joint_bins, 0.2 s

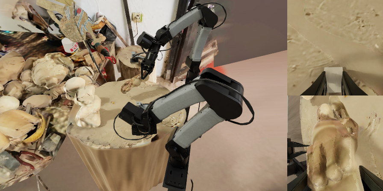R joints 31 81 51 -25 -30 33, 252 -58 126, 16 68 -71, 20 -73 -65, 58. L joints -9 64 18 -23 34 55, 177 189 18, 21 -59 -78, -94 -34 1, 22. Camera 14 753 662, 22 -76 -61, -96 -28 1

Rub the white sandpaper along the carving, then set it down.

123 143 140 125 106 142 46 128 129 128 129 130 127 141
